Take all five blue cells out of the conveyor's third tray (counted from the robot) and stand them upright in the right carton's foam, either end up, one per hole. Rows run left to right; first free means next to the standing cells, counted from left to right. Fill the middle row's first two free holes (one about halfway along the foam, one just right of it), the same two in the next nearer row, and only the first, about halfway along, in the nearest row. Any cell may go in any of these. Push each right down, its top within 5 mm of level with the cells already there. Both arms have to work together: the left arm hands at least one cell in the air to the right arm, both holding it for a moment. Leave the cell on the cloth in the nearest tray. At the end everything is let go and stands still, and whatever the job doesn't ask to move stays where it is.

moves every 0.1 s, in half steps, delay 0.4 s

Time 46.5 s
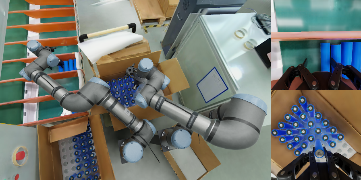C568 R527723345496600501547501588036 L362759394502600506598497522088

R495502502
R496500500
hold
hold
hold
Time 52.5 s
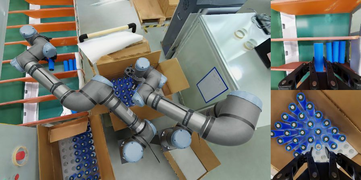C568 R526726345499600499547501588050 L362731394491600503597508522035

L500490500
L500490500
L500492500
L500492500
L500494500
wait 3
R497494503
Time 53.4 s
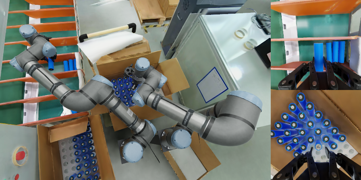C568 R526726345499600499547501588050 L362730394491600503597508522035

R490480509495498502500
R483458517489498506500
R474430528482498512500
R465400540474496517500
R462368552470496522500
R460338562465496529500
R466308570462496536500
R473284578461496543500
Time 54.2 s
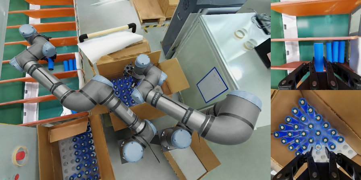C568 R523720348496600494546507588050 L362730394491600503597508522035

R484262582464498548500
R497248583466500553500
R503304564477500542500
R512300561480502546500
R522296558481504546500
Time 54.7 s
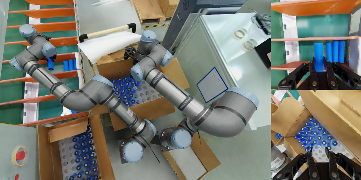C568 R518693358480595475541531586050 L362730394491600503597508522035

R530284559484506552500
R539280559486506552500
R544290552490508552500
R545314544492508546500
R541348533496508537500
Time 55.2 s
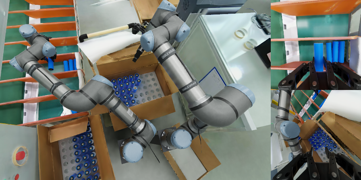C568 R519660368457583464531551580050 L362730394491600503597508522035

R532388523498506527500
R520430514499504519500
R512460509500502511500
R506480507
R503492503
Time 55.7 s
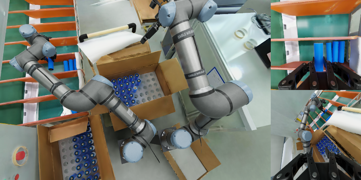C568 R525632374438569463521561577050 L362730394491600503597508522035

R501498503
hold
hold
L505492504502502501490
L519472512504506500490
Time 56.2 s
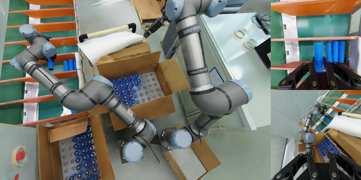C568 R527627375434566463518561577050 L362730394491600503597508522035

L542438523510510502490
L572396535516518502490
L607356545525524503490
L644320549531532504490
L684288547537538504490
L652330535529532503490
L683316528533536504490
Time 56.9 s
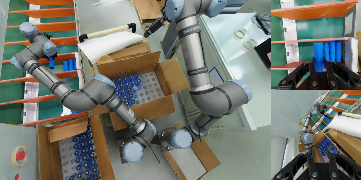C568 R527627375434566463518562577050 L368721397491599508598508517035

L714304514536542506490
L678344508531534504490
L715326495536540506490
L662374494528530505490
L705358478534538507490
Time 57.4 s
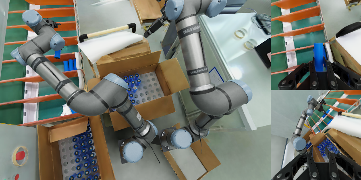C568 R526627376434566463518562577050 L392694403492596526600508501035

L748346461539544509490
L708376465531538508490
L744368444537544510490
L681408456527532507490
L716404438533538509490
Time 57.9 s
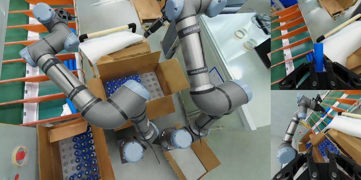C568 R526627376434566463518562577050 L422670402496590544598513484035

L746406417537544510490
L702426430530536510490
L724430413534540511490
L731442403534540511490
L683460420527532509490
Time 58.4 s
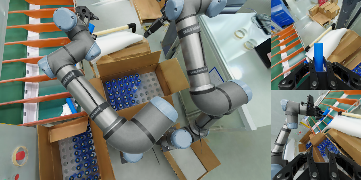C568 R526627376434566463518562577050 L455653394502581559592521467035

L688466411529534509490
L680478410529534509490
L674484410529532509490
L653490419525528508490
L616496436519522507490
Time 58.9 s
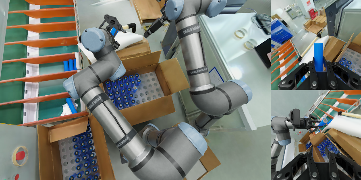C568 R526627376434566463518562577050 L487643382511570570583533454035

L577498458513514505490
L545500475507508503490
L522500487504504501490
L511500494
L505500498
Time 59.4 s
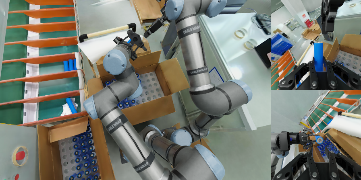C568 R527627376434566463518562577050 L510641370519562576574542448035

hold
hold
hold
R489508496
R465528484497500503500
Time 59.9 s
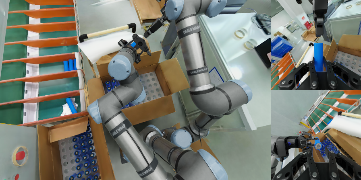C568 R526627376434566463518562577050 L512641368520561577573544447035

R443550471496498505500
R437554464495498507500
R450544469496498505500
R466530478
R482516486
R490508492
R495504496
hold
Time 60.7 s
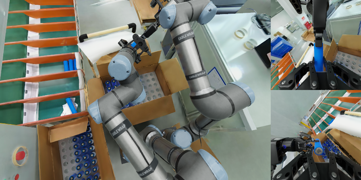C568 R519634372433563461517563576050 L512641368520561577573544447035

hold
R498500499499500502460
R498498499499500502460
R498498499499500502460
hold
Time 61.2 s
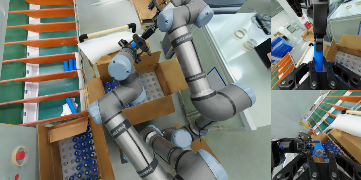C568 R518635371433563461516564575050 L512641368520561577573544447035

R500498500500500500463
R500500500500500500465
R500498500500500500465
R500500500500500500465
hold
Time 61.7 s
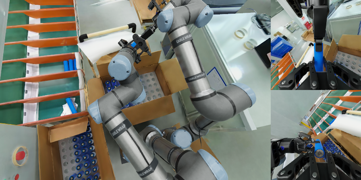C568 R518635371433563461516564575035 L512641368520561577573544447035

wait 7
L500500500500500500540
L500500500500500500540
L497492490500500500540
L495484481500500500540
L492478471500500500540
L492472467500500500528
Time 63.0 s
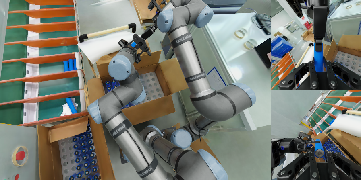C568 R518635371433563461516564575035 L512641368520561577573544447035

L491470464500500500514
L491468462502500501513
L490468461502500501506
L492472467
L494480476
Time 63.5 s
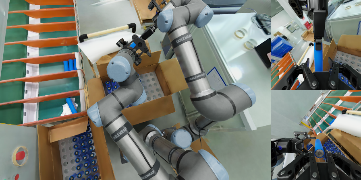C568 R518635371433563461516564575035 L512639365520561577573543447082

L497486486
L499492493
L500494496
L499496497
hold
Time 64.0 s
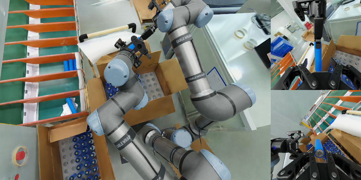C568 R518635371433563461516564575035 L510635360520561577573544447088

hold
hold
L494500504498500499500
L475502514495496496500
L444508532488490493500
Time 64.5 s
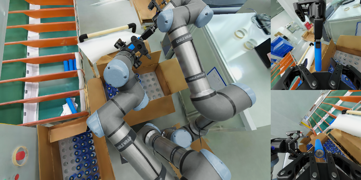C568 R518635371433563461516564575035 L510635360520560577573544447088

L404518552481482488500
L363530573473476483500
L324546589466468478500
L288566605459462473500
L327558584468468478500
L303578589465464475500
L281604591461460474500
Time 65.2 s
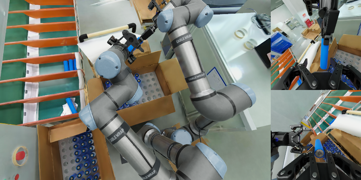C568 R518635371433563461516564575035 L498636366518566573579535449088

L320590573468468478500
L292620579462462476500
L269652578457458474500
L312628561463466479500
L289662560458460477500
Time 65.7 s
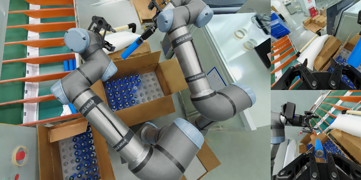C568 R518635371433563461516564575035 L468648380514577562591515461088

L346626540470470484500
L320662540464466481500
L301698535458462481500
L337668525465468484500
L325700518460464482500
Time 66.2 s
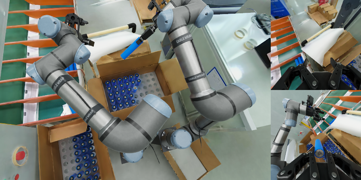C568 R518635371433563461516564575035 L438667390513586548597498478088

L325722508458462481500
L363680503467470485500
L360698494465470486500
L368704486465470486500
L373712479465470486500
